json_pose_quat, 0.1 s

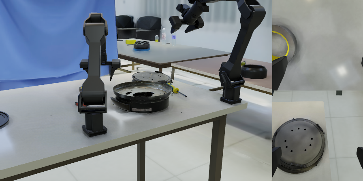R 354 -301 273, 74 3 -67, 2 -100 -2, 86. L 433 96 62, 10 -5 -99, -48 -88 0, 86. Camera -805 625 385, 83 -48 -28, -50 -86 0
{"right": {"position": [0.354, -0.301, 0.273], "rotation": [0.012, -0.914, -0.006, -0.405], "gripper": 0.086}, "left": {"position": [0.433, 0.096, 0.062], "rotation": [0.013, 0.968, -0.246, 0.056], "gripper": 0.086}}

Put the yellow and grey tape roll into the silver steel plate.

{"left": {"position": [0.471, 0.158, 0.040], "rotation": [0.003, 0.990, -0.127, 0.057]}}
